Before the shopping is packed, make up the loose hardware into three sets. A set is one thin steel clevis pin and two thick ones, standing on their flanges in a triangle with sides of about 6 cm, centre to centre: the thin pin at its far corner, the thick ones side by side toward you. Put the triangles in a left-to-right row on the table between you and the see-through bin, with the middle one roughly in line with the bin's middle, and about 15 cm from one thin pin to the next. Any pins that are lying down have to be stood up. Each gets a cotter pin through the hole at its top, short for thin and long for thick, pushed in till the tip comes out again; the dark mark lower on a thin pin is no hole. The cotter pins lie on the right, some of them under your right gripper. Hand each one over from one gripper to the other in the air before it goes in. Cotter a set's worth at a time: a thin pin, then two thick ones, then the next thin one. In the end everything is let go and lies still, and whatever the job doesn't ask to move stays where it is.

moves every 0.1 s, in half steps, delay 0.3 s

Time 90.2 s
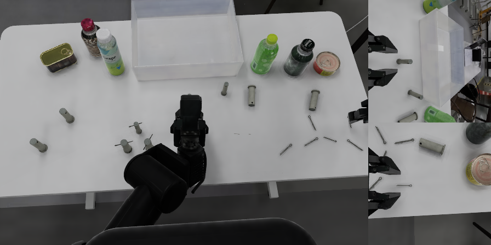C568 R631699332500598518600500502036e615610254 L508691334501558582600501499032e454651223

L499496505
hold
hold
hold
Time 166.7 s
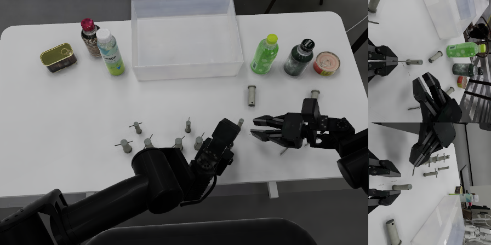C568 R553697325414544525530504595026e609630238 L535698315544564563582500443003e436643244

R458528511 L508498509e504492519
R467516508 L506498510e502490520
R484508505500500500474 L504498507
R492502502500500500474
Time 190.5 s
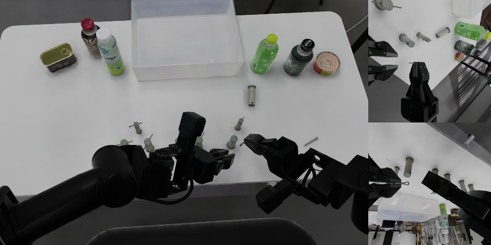C568 R546682310441553561470416545003e631606226 L533683299576556532562451439016e417637243

hold
hold
hold
hold
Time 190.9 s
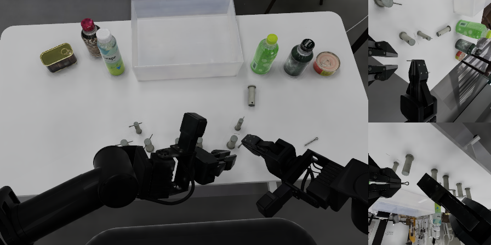C568 R544682310439550562465414536003e631606226 L534684298577556531561450439016e417637243

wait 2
L509502511
L519504521500498500500
L523500523
L521500520
L514500515
L511500510
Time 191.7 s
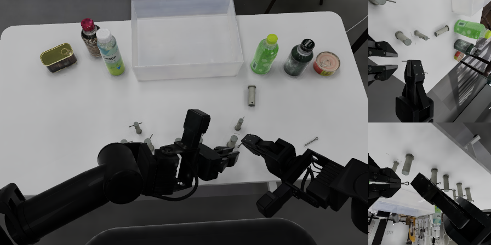C568 R544682310439550562465413535003e630606226 L537684301577556532562450439016e420638245

L505502504498500501484
L502500499498502501484
L501500497500502500491
hold
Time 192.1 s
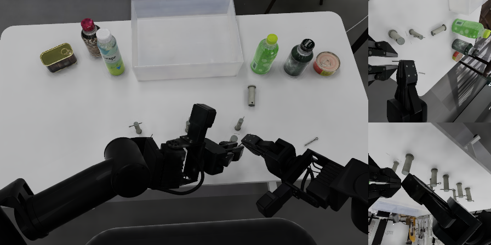C568 R544682310439550562465413535003e630606226 L540684304576556532562451439013e423638247

hold
hold
R500500500500500500520
R500500500500500500520
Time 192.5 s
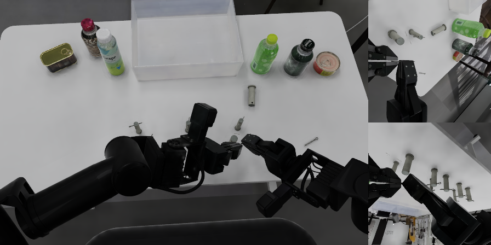C568 R544682310439550562465413535003e630606226 L540684304576556532562451439003e423638247

R500500500500500500516
hold
hold
hold
hold
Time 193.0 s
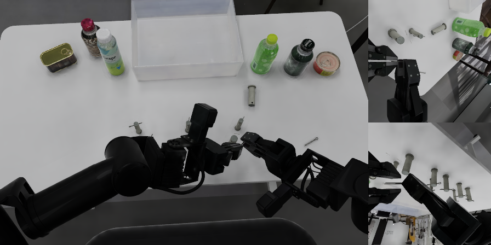C568 R544682310439550562465413535021e631606226 L540684304577556532561451438003e423638247

R514488485
R529476471
R530486473491506508500
R520498483482508517500
R508512493472512528500 L493502500504498502497
R509522507464516533500 L487506498509498507497
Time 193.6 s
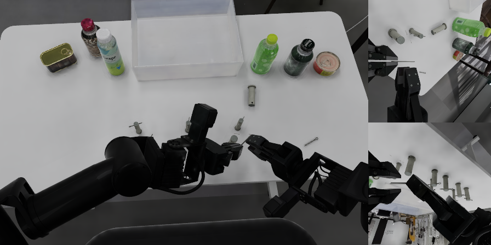C568 R548680307439550562466413536022e632602224 L540684304577556532561451438004e423638247

R502528511461516537506 L477510493514500512497
R502528515461518537506 L471512490520500518497
R504530514460518535506 L461516486526498524497
R503530512458516534500 L458518481527500526497
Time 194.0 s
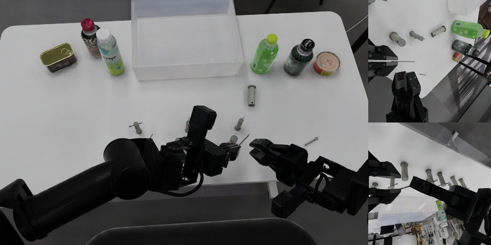C568 R549682305433549556489419558023e632602224 L538685303574557535564455437004e422638246

R504532514457516533500 L460518480526502529497
R502530515457516533500 L460520484526500529497
R499530514456516531505 L471520487519502524497
R498530513456516531505 L477522488514502520497
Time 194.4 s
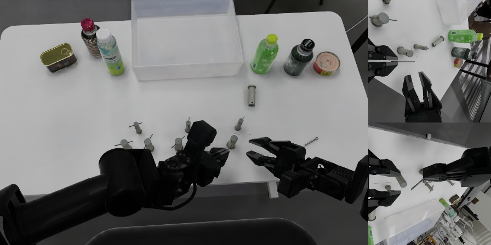C568 R548688307427547549516441579029e629609227 L530688301563562547570479432004e418637244

R497526511456514531506 L489532497509502511497
R496526509456514528500 L496546500
R490532515469510518500 L504538507
R482538517480506510500 L511522510
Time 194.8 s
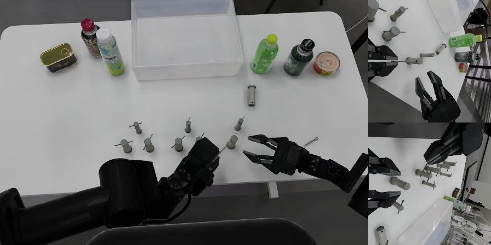C568 R547694310421544542535476590033e624617229 L524692299554564555572499430004e416637243

R469540523491504505500e458544511 L515506514
R459540525e452546513 L515500517e519508500
R462530518 L514498515e516508500
R476518514 L509500511
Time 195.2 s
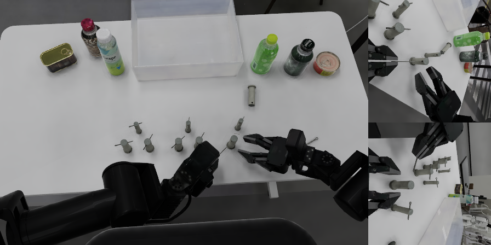C568 R544700312418543538542499591036e618623232 L525698300554565554571500430004e418638243

R490506511499500498464 L503504505
R498502504499500498464
R500500500500500500476
R500500500500500500482
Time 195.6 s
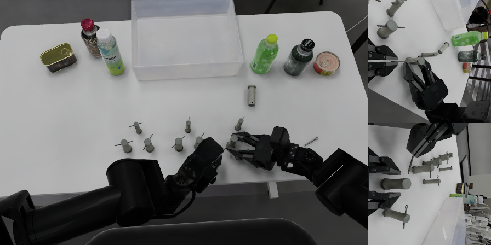C568 R538705315418542539543500590036e612629234 L527698303554564555571500430004e420639243

R500500500500500500482
R500500500500500500482
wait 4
L504498502
L508498505
L506498506
L505500504
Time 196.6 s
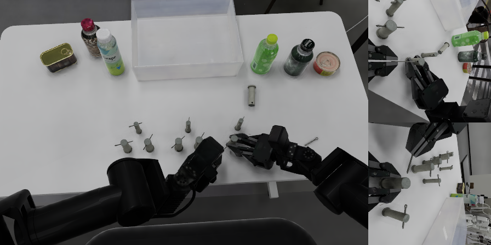C568 R538706316418543539543500590019e611629234 L527698303554564555571500430004e421639243

L502500503
L504500502
hold
L503500501
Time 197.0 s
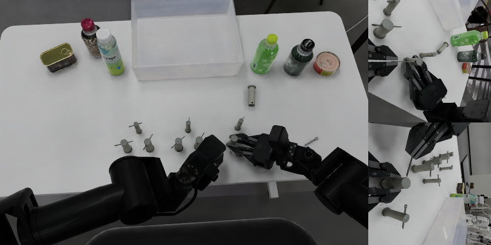C568 R538706316418543539543500590019e611629234 L528698304554564555571500430004e422639244

hold
L503500501
L504500502
L504500502
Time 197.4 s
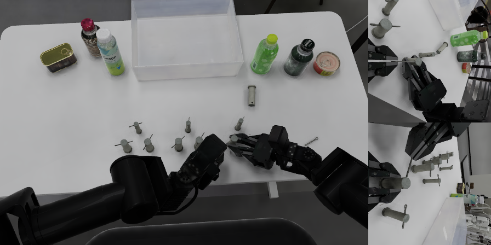C568 R538706316418543539543500590019e611629234 L529698305554564555571501430004e422639244

hold
hold
hold
hold
L505500504
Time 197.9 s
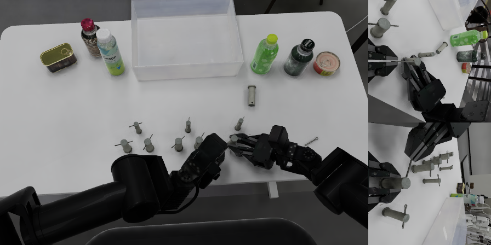C568 R538706316418543539543500590019e611629234 L529698305554564555571500430004e423639244

L510500508
L511500510
L510500508
L511500510
L510500508
L510500508
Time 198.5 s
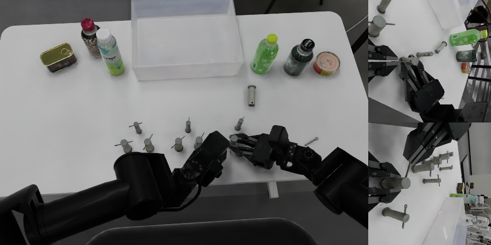C568 R538706316418543539543500590019e611629234 L530698306554564555571500430004e424639245

L509500511
L509498511
L508500509
L510500508
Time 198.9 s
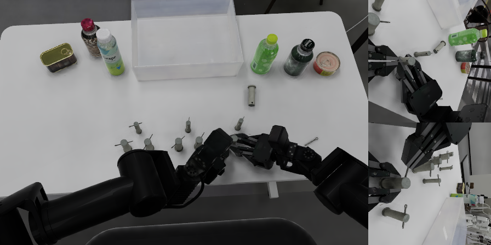C568 R538706316418543539543500590019e611629234 L533698308554564555571500430004e427640246

L510500508
L506500506
hold
hold
